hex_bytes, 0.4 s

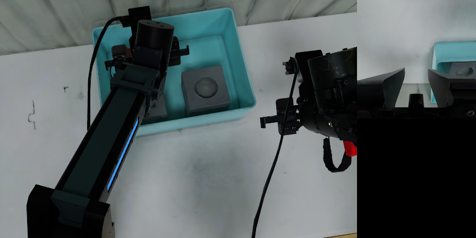R 216 588 185, -3 94 35, -99 1 -13, 38. L -73 680 365, -11 73 68, -99 0 -17, 64. Camera 760, 0 96 28, 100 0 0

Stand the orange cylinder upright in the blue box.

8008008008008008008EE6E98075B88027FE7FD3F3
